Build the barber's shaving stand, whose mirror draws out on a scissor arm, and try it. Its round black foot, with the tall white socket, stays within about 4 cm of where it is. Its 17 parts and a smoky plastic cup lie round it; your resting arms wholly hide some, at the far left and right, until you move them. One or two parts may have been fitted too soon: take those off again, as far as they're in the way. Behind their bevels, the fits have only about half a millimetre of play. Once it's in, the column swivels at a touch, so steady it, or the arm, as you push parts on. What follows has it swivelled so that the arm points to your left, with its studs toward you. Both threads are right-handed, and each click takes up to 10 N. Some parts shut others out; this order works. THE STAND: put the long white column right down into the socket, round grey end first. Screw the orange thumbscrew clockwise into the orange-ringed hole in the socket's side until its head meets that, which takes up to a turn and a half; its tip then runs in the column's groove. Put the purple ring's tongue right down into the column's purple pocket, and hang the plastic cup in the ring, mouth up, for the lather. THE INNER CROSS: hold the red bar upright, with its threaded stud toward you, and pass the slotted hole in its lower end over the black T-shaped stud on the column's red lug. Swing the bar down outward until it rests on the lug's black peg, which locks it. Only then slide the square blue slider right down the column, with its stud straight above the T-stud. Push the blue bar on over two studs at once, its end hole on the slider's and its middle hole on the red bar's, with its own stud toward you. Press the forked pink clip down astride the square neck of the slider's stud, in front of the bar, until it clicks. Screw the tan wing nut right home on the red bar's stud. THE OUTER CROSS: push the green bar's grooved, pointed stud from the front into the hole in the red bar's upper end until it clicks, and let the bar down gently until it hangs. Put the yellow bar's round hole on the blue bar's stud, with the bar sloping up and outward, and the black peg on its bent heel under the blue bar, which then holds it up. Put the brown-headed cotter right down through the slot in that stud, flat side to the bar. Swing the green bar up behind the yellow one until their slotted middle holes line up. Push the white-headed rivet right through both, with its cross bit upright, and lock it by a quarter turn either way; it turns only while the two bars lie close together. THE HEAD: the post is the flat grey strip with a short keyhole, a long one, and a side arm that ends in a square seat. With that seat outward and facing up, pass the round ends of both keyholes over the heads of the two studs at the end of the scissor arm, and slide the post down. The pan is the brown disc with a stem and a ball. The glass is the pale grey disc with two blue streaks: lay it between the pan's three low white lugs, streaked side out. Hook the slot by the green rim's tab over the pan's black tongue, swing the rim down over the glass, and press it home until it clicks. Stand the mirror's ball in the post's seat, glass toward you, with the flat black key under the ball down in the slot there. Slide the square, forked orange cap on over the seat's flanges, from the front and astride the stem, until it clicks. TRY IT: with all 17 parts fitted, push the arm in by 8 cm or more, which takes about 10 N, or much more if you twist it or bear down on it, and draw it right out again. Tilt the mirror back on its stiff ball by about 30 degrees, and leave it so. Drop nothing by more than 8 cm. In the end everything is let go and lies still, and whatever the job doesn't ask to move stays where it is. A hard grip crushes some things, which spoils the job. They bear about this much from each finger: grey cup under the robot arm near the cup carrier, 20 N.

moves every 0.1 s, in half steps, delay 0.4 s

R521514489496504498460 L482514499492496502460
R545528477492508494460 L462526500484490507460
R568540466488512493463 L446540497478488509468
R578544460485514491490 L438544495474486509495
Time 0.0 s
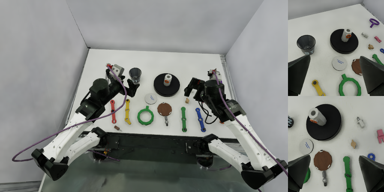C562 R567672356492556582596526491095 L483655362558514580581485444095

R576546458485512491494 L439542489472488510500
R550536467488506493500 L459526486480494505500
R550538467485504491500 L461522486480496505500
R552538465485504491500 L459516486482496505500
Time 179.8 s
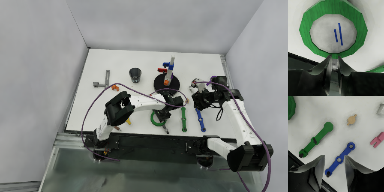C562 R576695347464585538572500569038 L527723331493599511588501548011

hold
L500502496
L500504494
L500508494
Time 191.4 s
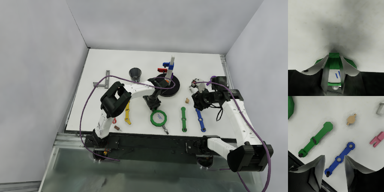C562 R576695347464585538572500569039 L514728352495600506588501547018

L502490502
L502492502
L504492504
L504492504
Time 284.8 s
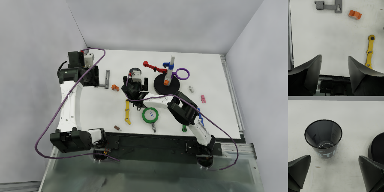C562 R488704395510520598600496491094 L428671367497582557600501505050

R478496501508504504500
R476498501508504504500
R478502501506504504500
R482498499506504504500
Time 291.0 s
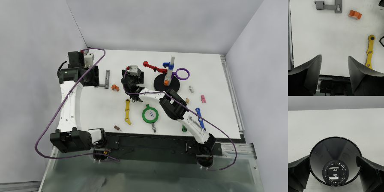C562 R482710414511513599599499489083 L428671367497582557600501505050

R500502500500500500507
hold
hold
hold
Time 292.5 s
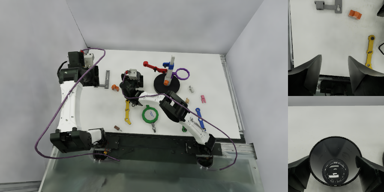C562 R482710404512513598599496489082 L428671367497582557600501505050

R539376418503500510500
R555358407502498508500
R544378431502498508500
R550380433502498508500
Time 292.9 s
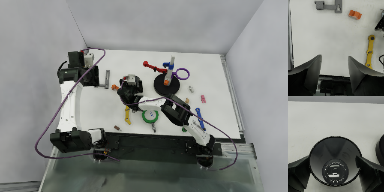C562 R481706393511514598599495490082 L428671367497582557600501505050

R563392436500498502500
R580398425498496496500
R588380421498494498500
R592366419500492502500
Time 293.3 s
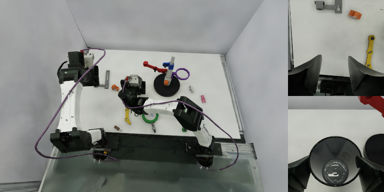C562 R485689382508512599600499492082 L428671367497582557600501505050

R602372426500492502500
R610386434498492498500
R619406449496490492500
R626418459495486490500
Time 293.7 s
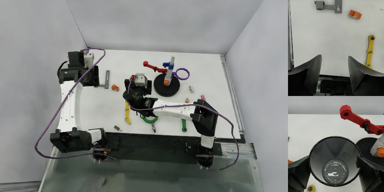C562 R494674372505512599600499495082 L428671367497582557600501505050

R619448479495484488500
R610470498495482486500
R601486516495482486500
R565502514495484486500
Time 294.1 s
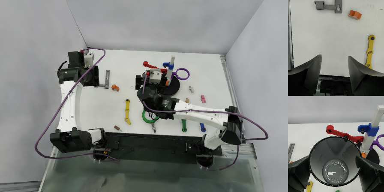C562 R506655364502511599600505498082 L428671367497582557600501505050

R553512519495480486500
R552518527495480488500
R564522538495480490500
R567518546498480496500
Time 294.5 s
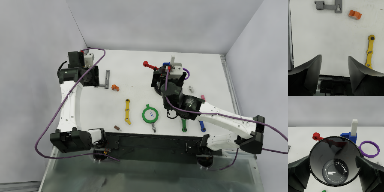C562 R526644364498510599600505502082 L428671367497582557600501505050

R557516547502476500500
R543518546502476500500
R533522550504474500500
R527520555504474502500
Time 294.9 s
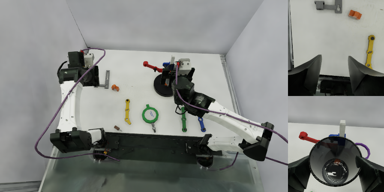C562 R537647370496514599600500504082 L428671367497582557600501505050

R527522559506474504500
R512512539506478504500
R504520542506476502500
R505524546508476502500
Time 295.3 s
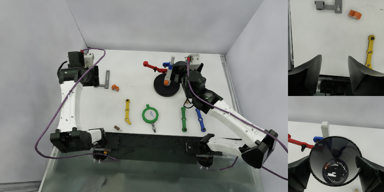C562 R548652379494516598600499507082 L428671367497582557600501505050

R513528555508478502500
R521532559506484502500
R509522550508482502500
R500510540510482501500
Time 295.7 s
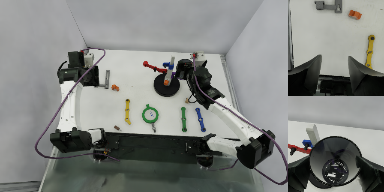C562 R554656386489517598599500512082 L428671367497582557600501505050

R500506530512484501500
R497496518512486501500
R495500510510488501500
R494502506510490501500
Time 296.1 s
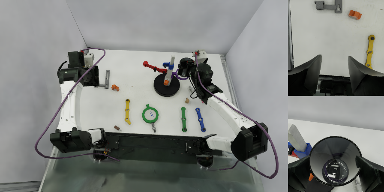C562 R559663396486519597599500514082 L428671367497582557600501505050

R496506506508490502500
R500512506506492502500
R500510506506492502500
R500508504506492502500
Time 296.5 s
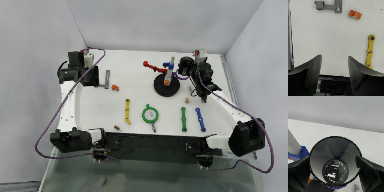C562 R560665399483517597599500517082 L428671367497582557600501505050

R498508504508492502500
R498502502508492502500
R498498500508494502500
R498492498506494502500
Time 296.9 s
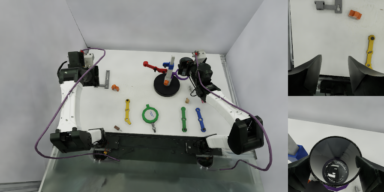C562 R560668400483517597598501518082 L428671367497582557600501505050

R498490498506494502500
R498492496506494500500
R498492496506494500500
R498492496506494500500
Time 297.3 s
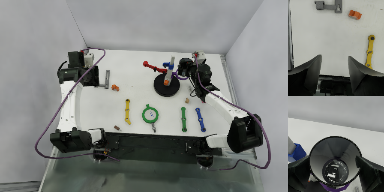C562 R560670401482517597598501518082 L428671367497582557600501505050

R498492496
R500490498
R500488498
R500492498
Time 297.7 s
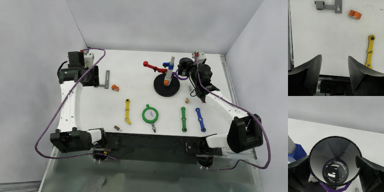C562 R560670401481516597598501519082 L428671367497582557600501505050

R500494496
R502494496
R502494498
R500496498
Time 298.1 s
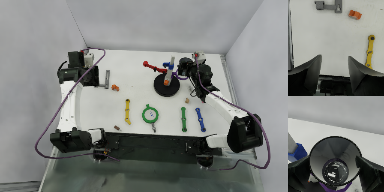C562 R560670401479515597598500521082 L428671367497582557600501505050

hold
hold
hold
R500512500
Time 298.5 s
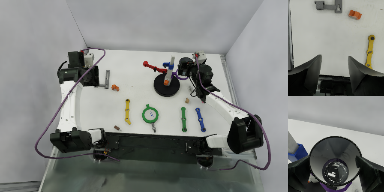C562 R560669401479514597598500521082 L428671367497582557600501505050

R500522500
R500538500
R500548502
R498554504
R498556508
R497544510
R497540510
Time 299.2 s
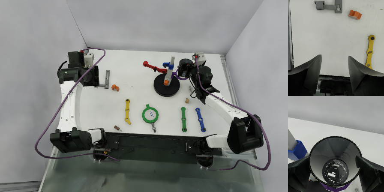C562 R560672400479514597598500521082 L428671367497582557600501505050

R497532510
R498536508
R498536506
R498534506
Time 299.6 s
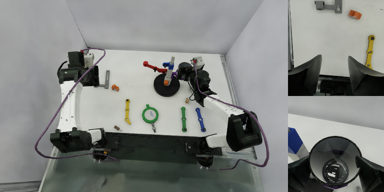C562 R560679400479514597598500521082 L428671367497582557600501505050

R498528506
R498530508
R498536506
R498536506
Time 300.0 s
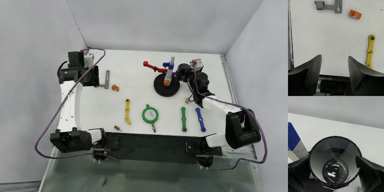C562 R560682400479513597598500521082 L428671367497582557600501505050

R498532506
R498524506
R498520504
R498518504
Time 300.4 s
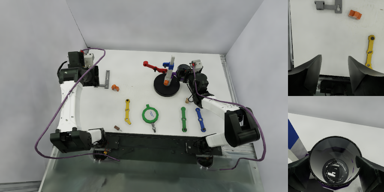C562 R560684400479512597598500521082 L428671367497582557600501505050

R498520504
R498520504494502498500
R498520502494502498500
R498512500
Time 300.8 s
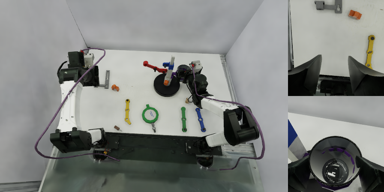C562 R560685400479512597598500521082 L428671367497582557600501505050

R500506500
R502504500
R502504500
R502504500
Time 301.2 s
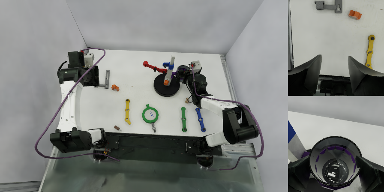C562 R560687401479513597598500521082 L428671367497582557600501505050

R502504500
hold
hold
hold
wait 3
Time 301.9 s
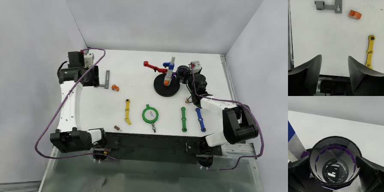C562 R560687401480514597598500521082 L428671367497582557600501505050

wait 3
R500498502500500500514
R500498502500500500513
R500498502500500500511
R496498500
R494498500
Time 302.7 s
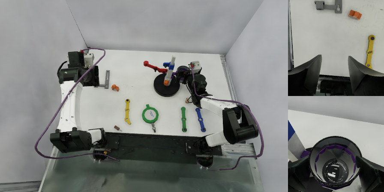C562 R560688400480515597598500520083 L428671367497582557600501505050

R494498500
R494498500
R496498500
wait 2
R500496492 L512502507502510498496
R501494486 L525502517504518496500
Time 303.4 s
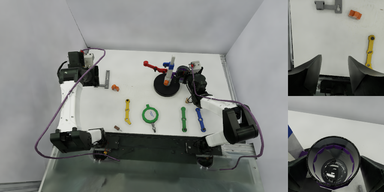C562 R561688401481515597598500519094 L428671367497582557600501505050

R506490466 L546502530508532492500
R511486447500502500500 L562502541511546489500
R518482421 L577502550513554485500
R521482407 L581500552515558485500
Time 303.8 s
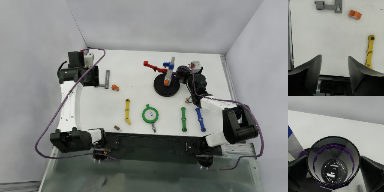C562 R561688401481515597598500519094 L429671367497582557600501504049

R518492429 L562500539513546487500
R521504439492502498460 L564498538513546487500
R521518445482504497460 L568496538515550487500
R525532441470504494460 L581496546517556485500
